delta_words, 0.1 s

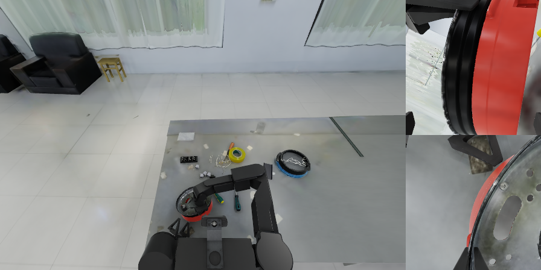R -46 1001 338, -5 95 -30, -41 25 88, 4. L -143 1058 303, 39 -22 89, 43 90 3, 99. Camera 1158, -2 72 69, 100 2 0

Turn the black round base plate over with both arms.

R left 9 up 5 away 11 cw 6 tipright 3 close 4 L right 7 up 1 away 7 ccw 1 tipright 1
